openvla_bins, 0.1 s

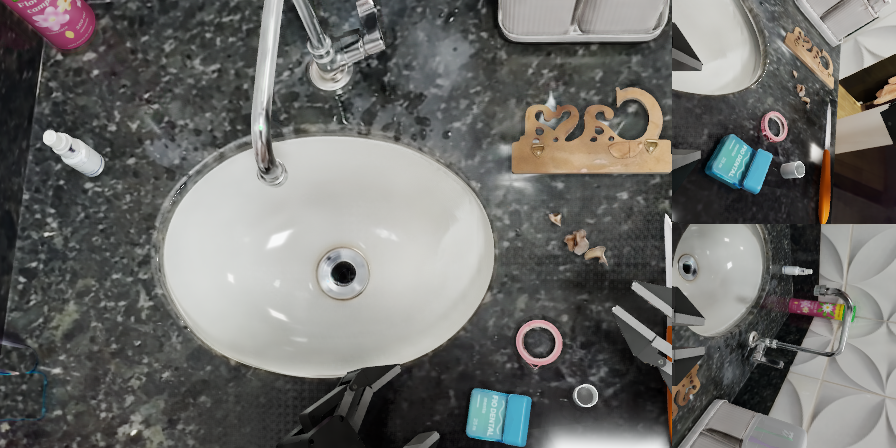R 236 66 684, -66 -57 49, 60 -79 -11, 17. L 62 164 791, 68 -41 61, 50 87 1, 62. Camera 859, -16 -21 -96

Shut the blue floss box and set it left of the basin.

121 134 126 127 128 116 38 131 128 128 125 133 137 148
